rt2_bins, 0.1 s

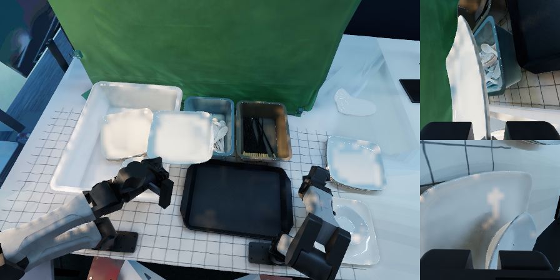R 114 -495 71, -9 -71 -70, -4 -70 71, 3. L 248 140 203, 72 -48 -50, -49 15 -86, 4. Camera -112 -47 966, 51 2 -86, 7 -100 3

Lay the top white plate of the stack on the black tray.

0 128 128 123 129 128 128 255 123 120 127 128 128 125 255
